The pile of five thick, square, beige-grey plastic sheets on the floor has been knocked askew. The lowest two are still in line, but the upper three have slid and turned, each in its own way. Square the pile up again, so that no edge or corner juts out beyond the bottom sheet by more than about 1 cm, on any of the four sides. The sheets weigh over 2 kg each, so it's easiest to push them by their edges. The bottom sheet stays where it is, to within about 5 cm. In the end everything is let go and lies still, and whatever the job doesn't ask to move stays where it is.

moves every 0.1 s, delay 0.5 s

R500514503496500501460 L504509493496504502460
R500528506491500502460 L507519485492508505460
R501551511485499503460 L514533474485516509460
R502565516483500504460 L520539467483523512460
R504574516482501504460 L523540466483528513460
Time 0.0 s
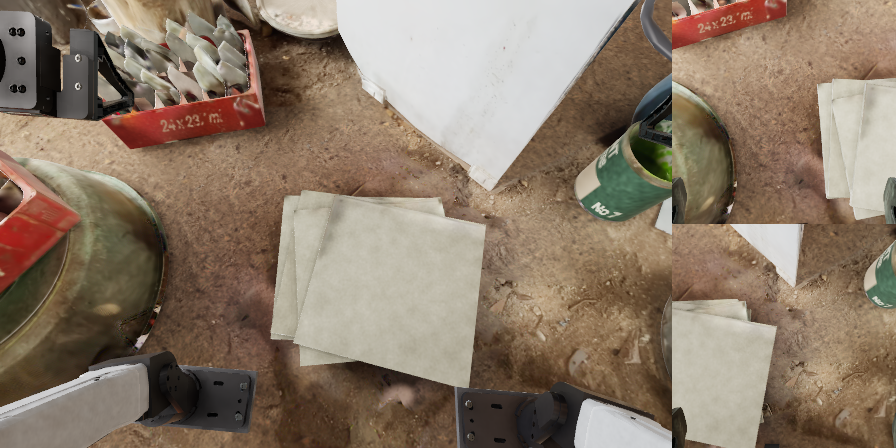C568 R582565299498589546599507491098 L436562306507589545599496490098

R505575514482501504472 L523540467483530513472
R505574512483502503487 L524539470484532513488
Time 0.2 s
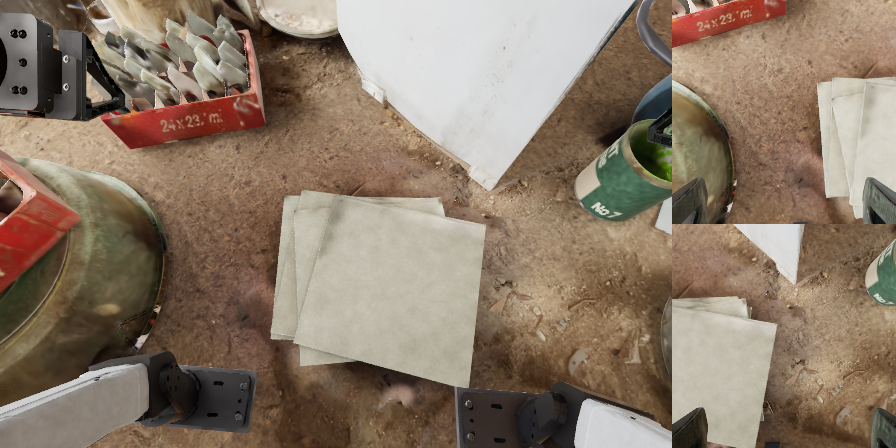C568 R581567299497590543599508491069 L437563305508590543599497490069

R505574511485503503500 L525539472485533513500
R504575509487504503500 L526539474486534513500
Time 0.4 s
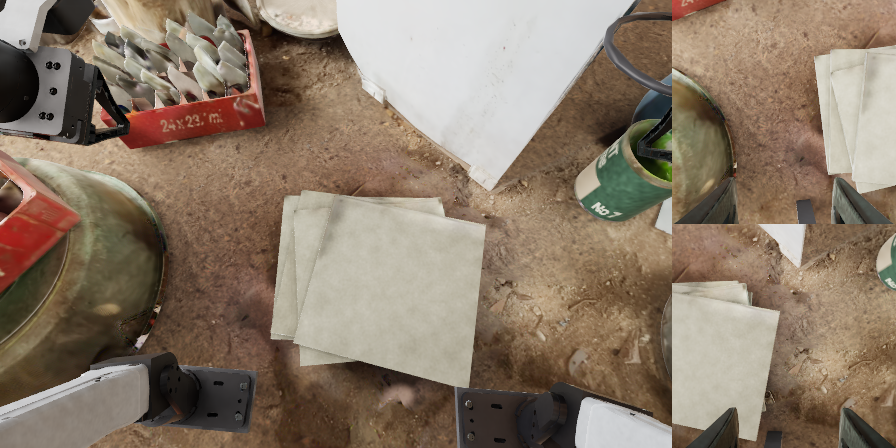C568 R581576301494594535599509492038 L439569301508594532598498482038

R503576507488504503500 L526540476486534513500
R502576506489505503500 L526541478487534513500
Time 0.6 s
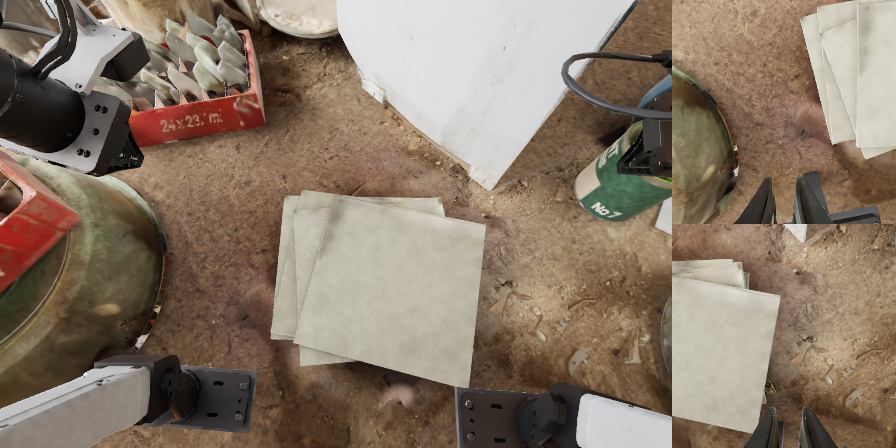C568 R582590304492597524599511491006 L443576295507598520594500467006

R501576505489506503500 L527541479489533513500
R500575504491506503500 L528540478491533513500
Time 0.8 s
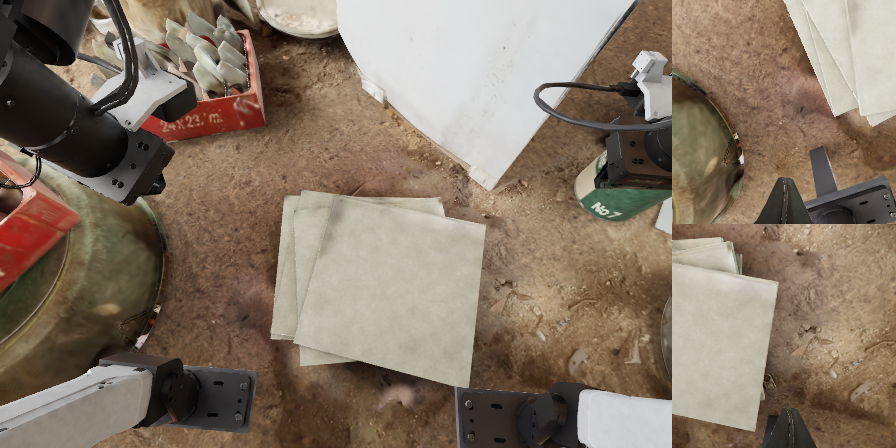C568 R583603306490598514599512489000 L448583291503600509587501451000

R498576503493507503500 L528540477491533512500
R496575504495507503500 L526540475492533512500
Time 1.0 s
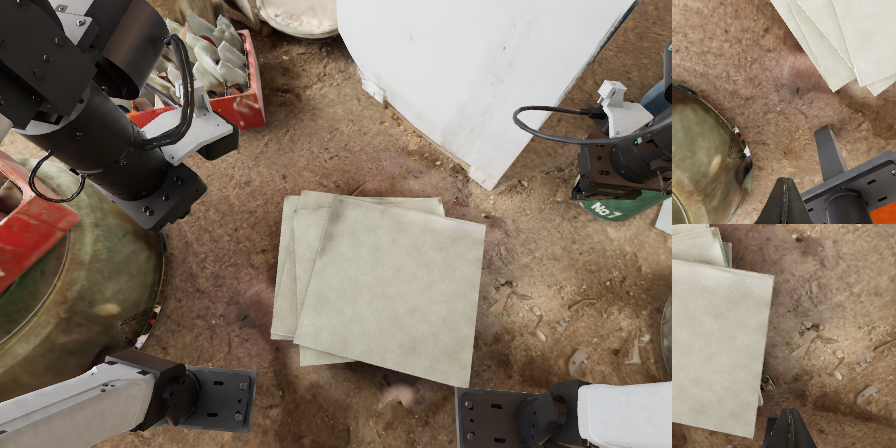C568 R584616307488599507598513487000 L452589286498600500576501436000

R493575504495507502500 L525540473493533512500
R491567504497507502500 L523540471495534512500
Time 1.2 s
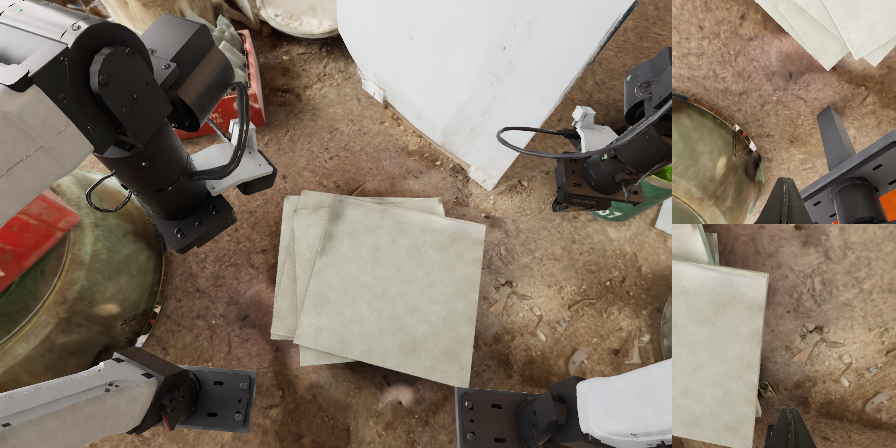C568 R584629309487599502598513484000 L457595283491599493563500422000

R489559504498507502500 L521541470496533512500
R490544504499506502500 L518542468497533512500
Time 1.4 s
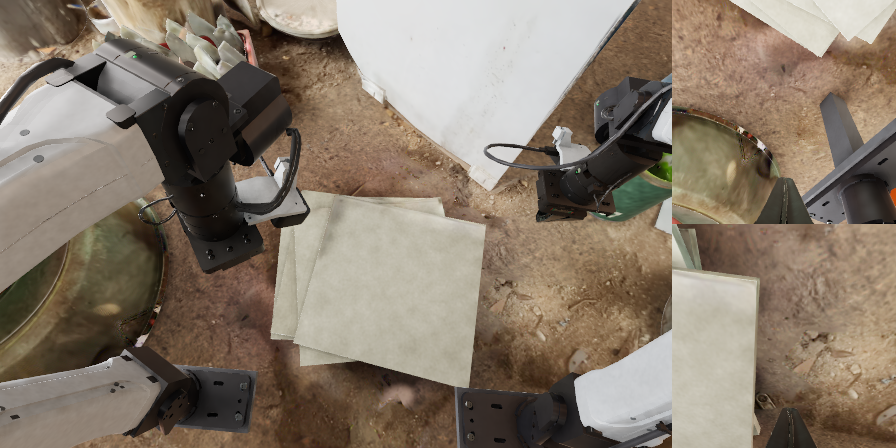C568 R585643310485599498597514481000 L462602280483598490547499412000

R490534505500505502500 L516542468498533512500
R493518507501504502500 L512542467499533512500
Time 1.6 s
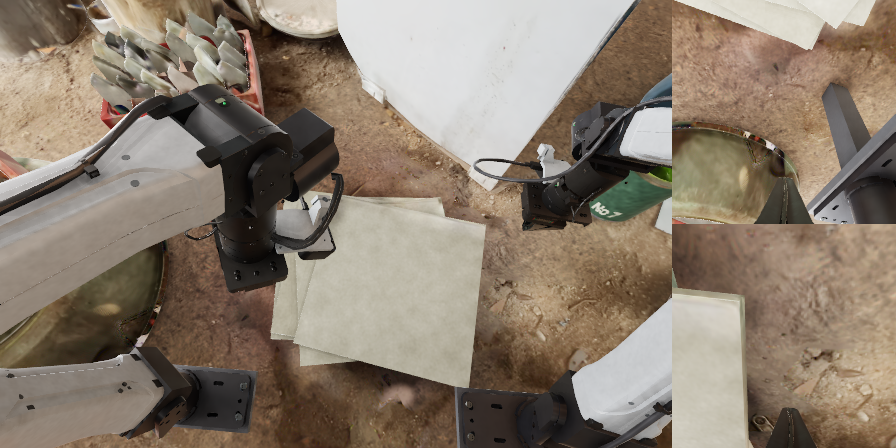C568 R585656311485599496597514478000 L467608276475596489530497405000

R495508508502503502500 L509543467500534512500
R497502509503502502500 L505544467501534511500
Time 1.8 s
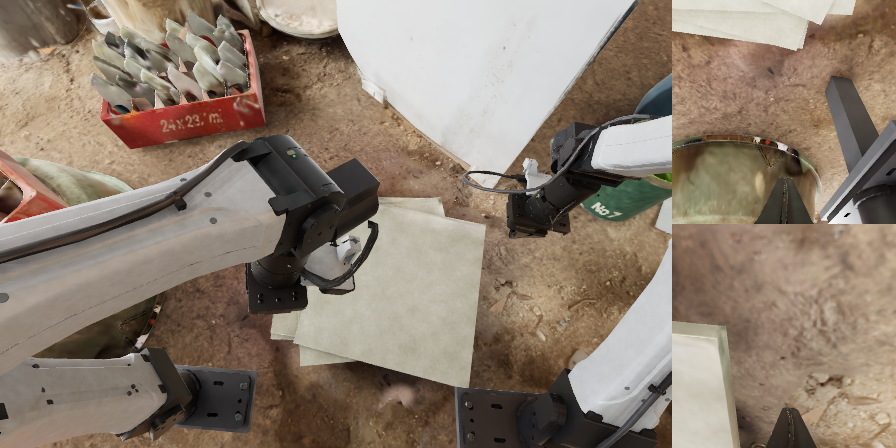C568 R584667312485599495596513475000 L472615272467594492512495401000

R497501509503502502500 L502544468502534511500
R497501508502502502500 L498545470502535511500
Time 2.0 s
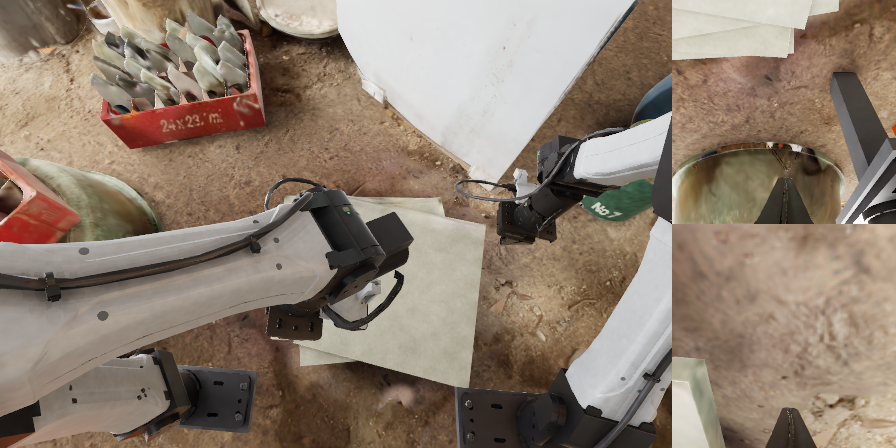C568 R583675311485599493595513473000 L476622267461592497493494400000

R497501508502501502500 L496547473503535511500
R497501508 L494548478503536511500
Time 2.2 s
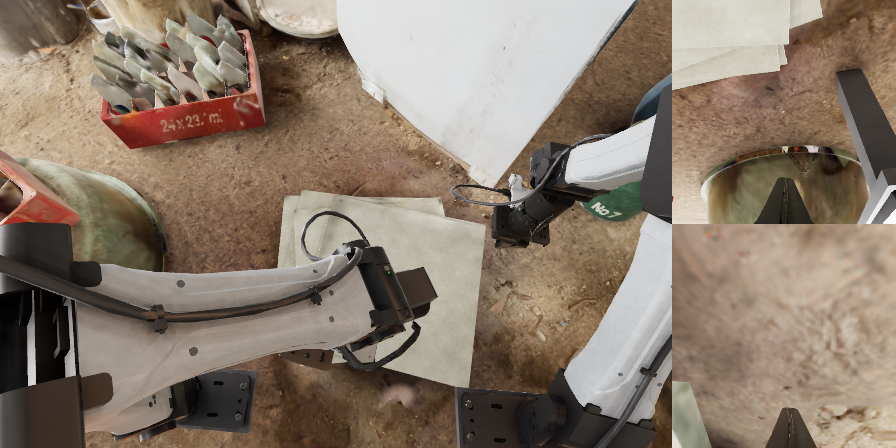C568 R582678310485599493595513471000 L479630261456590504475492403000

R498500508 L492548481504536511500
R499499507 L492549489504537511500
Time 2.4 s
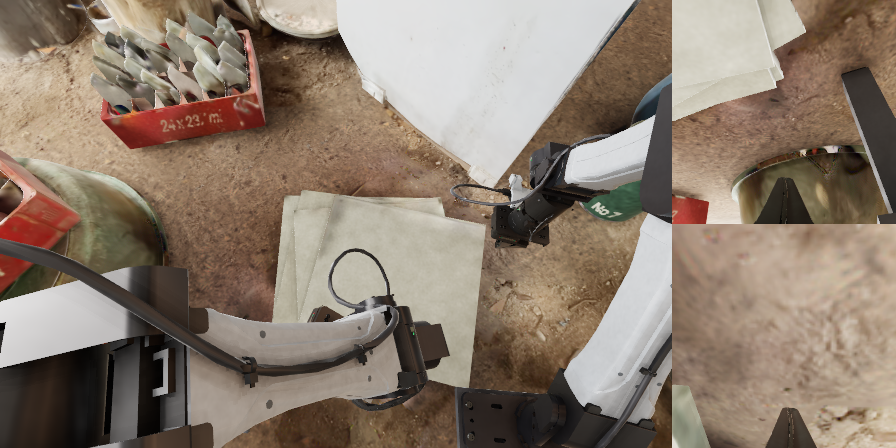C568 R582678311485599493595513471000 L481637256453587513458491410000

R500499504 L492550494504537511500
L493545502504533511500
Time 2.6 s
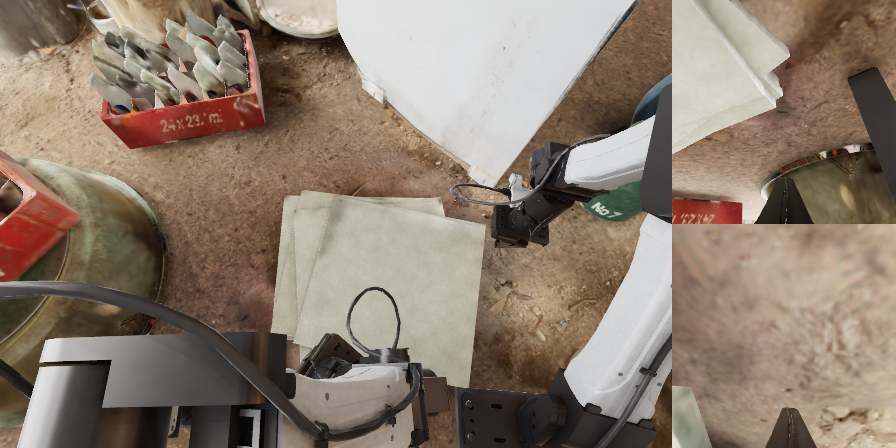C568 R582678311484598493595513470000 L482646250452585523442489420000

L496539507504530511500
L502529509503524508500
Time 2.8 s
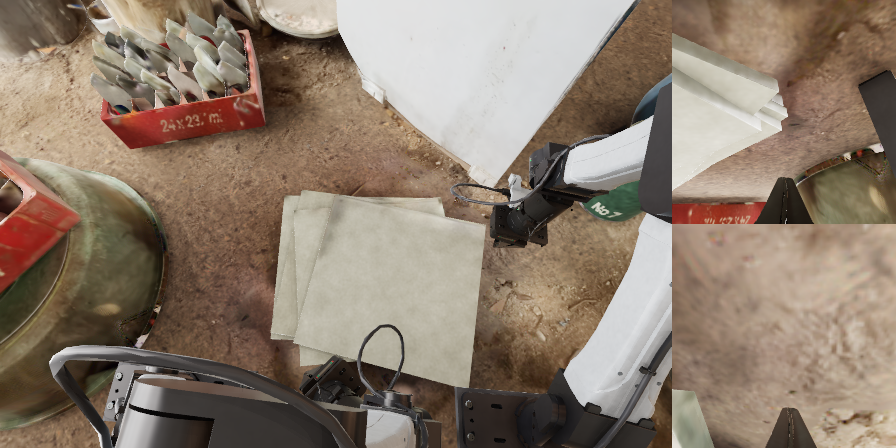C568 R581678311483598494594514470000 L483654246454582534428487432000

L505523508503520507500
L505512506502514505500
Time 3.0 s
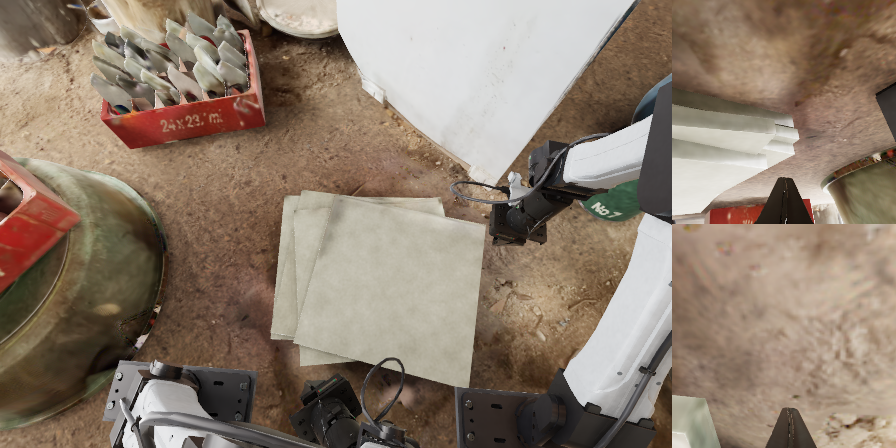C568 R581678312483598495594515470000 L482664243458580543417485447000

L504506503501509503500
L504502501501506501500
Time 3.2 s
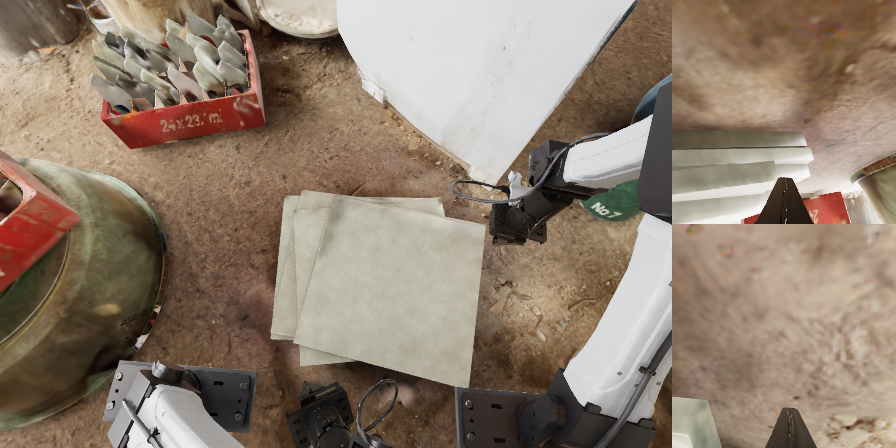C568 R581678313483598495594515470000 L481671244461576551410480461000

L503502500501504500500
L503502500500504500500
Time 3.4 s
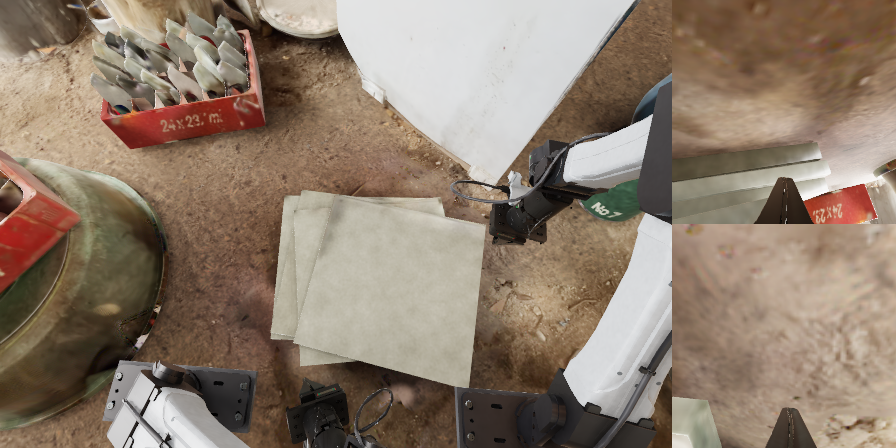C568 R581678313483598495594515470000 L481677245464574556407477470000

L502502500500503500500
hold
